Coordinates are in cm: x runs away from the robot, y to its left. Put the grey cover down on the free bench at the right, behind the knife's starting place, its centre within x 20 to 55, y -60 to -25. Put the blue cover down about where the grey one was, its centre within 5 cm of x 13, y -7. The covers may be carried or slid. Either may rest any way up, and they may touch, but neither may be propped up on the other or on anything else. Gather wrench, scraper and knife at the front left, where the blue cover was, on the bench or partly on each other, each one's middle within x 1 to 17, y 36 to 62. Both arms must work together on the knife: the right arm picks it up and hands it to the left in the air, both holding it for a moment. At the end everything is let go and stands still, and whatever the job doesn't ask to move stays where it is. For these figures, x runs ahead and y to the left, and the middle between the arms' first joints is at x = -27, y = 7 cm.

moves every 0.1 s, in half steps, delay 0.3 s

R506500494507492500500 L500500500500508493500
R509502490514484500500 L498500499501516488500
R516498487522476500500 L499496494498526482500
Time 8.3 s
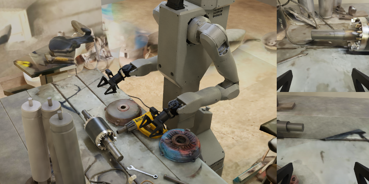C534 R446789686422537449444497583089e580777772 L514788584423536448445502583089e645778673

R516498487524472500500 L501492488496530478500
R517496485527470499500 L499490487496532478500
R517498485529470500500 L498490489496532478500
R514492483528470502500 L497492491497532476500
R514492483525468502500 L498492489497532476500
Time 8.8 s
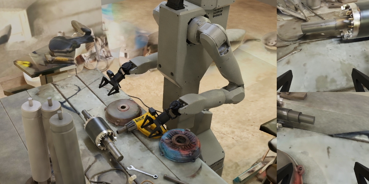C534 R452790683434548442429487569089e571776782 L515789585420549466465508593089e651777658

R513494485525468502491 L496490488496532478500
R512496486528470502491 L498494489496532478500
R512494486528472502487 L501498488497532476495
R511490483525470502493 L500496486498532474495e503444355
R509492487525470502488 L498494484495532475492e497436354
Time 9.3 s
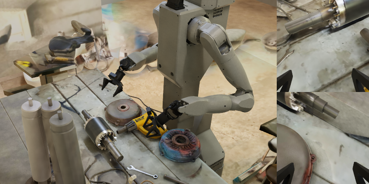C534 R459790678452562438413475543080e551773796 L515789585424564487493512599089e656772631

R508492488527470503493 L500492486496536473495e490428351
R506490487527472503488 L503492485496538471492e482418351
R505488486527472503492 L502492479496538471495e474412352
R502488487525472505488 L503490478493540471492e468406358
R503488481524474504493 L505488475493540471495e464404367
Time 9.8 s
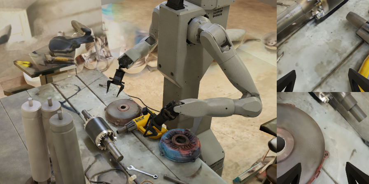C534 R466790674470575442405471512061e529768801 L515790587436577506521509597077e655761604

R517494475523472498488 L507486471492540473492e459406381
R518494476523472498492 L507484471491540474495e455412395
R498486484524474504488e419488467 L509484472490542476492e455418409
R490486486524474507493 L511486473490544476495e453426420
R503490481525472502488 L512484475488546478492e452434432
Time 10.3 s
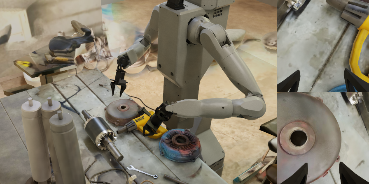C534 R474790670487588453406474478041e515768795 L517790587457588521549503587063e649746581

R504490483525472502493e422484455 L515484474488548478494e451442440
R497486483528470505488e424486444 L520484475487550479491e455450448
R500484476524470504493 L521484476487550479495e459458458
R505486475523470501488 L523484477487548484492e466464465
R506488477525470502493 L522482478487546487495e473470472
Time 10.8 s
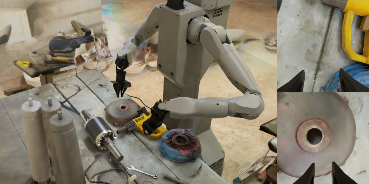C534 R477789668495596472415481451022e497764787 L521791587478593528572497569049e641736570

R501486477525470502492e420466436 L519482482488540492492
R503486473525470502500e401442436 L519486486491536496495
R503500478524472504493e402434441 L530490491491538499492
R503516481524472504500e411436442 L537494496491538499495
R495530487519480503500e433450460 L541492496490538501492
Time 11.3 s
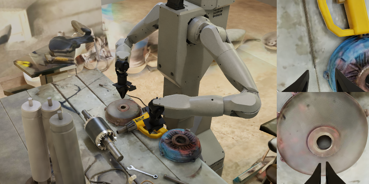C534 R483789664501599489430493429002e482759775 L527789585499597525592492537036e637730564

R486538493512490503500e456464475 L544494496492538502495
R478522493504498505500 L547492498492538504492e535446487
R478502497 L551496496491536506495e539440488
R487498501 L554494495489536505492
R493498500e478476497 L547488491488536507495
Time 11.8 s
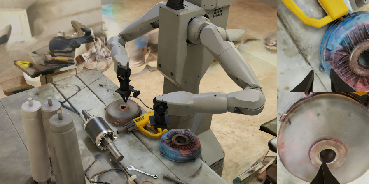C534 R485795661501600500439501420000e471752768 L538789587505598519600494504023e642722562

R493498500e475472498 L550494497491538506492
R486492500 L553498500492538504495
R484492494 L556498499492536504495
L554494498491536506500
R508506503e482480498 L554494498491538503495
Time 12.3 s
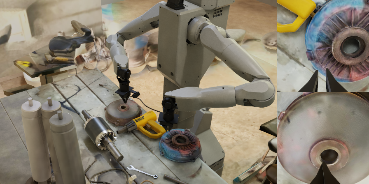C534 R483795661501600500439500421000e469749768 L550788587504599509596498471008e651709561

R504502501e481476497 L554496498491536503500
R493494500 L533496498495522504500
R487492494 L526506498497514501500
R503504502 L521516495496514499500
R509506504 L516520498496514502500
